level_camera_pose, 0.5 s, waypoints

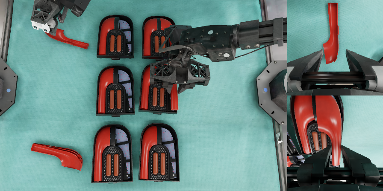R 97 703 183, -2 97 -24, 100 2 -2, 19. L -258 724 390, -6 97 -24, -29 -25 -92, 50. Camera 791, 1 97 23, 100 -1 0
R524676296498597476600502498019 L436681348494597476471475408050

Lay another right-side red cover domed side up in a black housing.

R524680296499599483600500494000 L434687345493597476472475407025
